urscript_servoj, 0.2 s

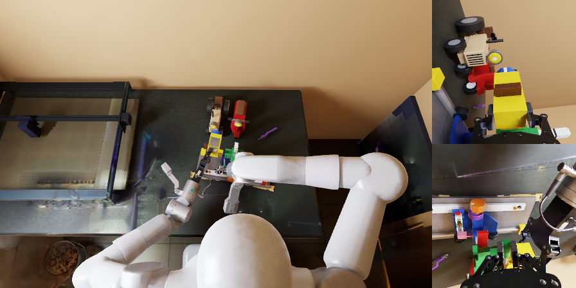R joints 102 24 -109 -108 -10 -2 60, 394 20 169, 28 20 -94, -2 98 20, 11. L joints -14 41 60 -97 -130 -24 -21, 485 80 127, 90 -44 3, -4 -3 100, 46. Camera 36 52 1191, 42 0 -91, 0 -100 0
servoj([1.7851, 0.4264, -1.9038, -1.8850, -0.1821, -0.0281, 1.0460]) # right
rq_move(216) # right
servoj([-0.2510, 0.7091, 1.0478, -1.7008, -2.2746, -0.4113, -0.3708]) # left
rq_move(89) # left

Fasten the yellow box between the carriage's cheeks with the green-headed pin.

servoj([1.7722, 0.4270, -1.9042, -1.8790, -0.1742, 0.0265, 1.0420]) # right
rq_move(255) # right
servoj([-0.2258, 0.6813, 1.0136, -1.7009, -2.2787, -0.3967, -0.3646]) # left
rq_move(251) # left
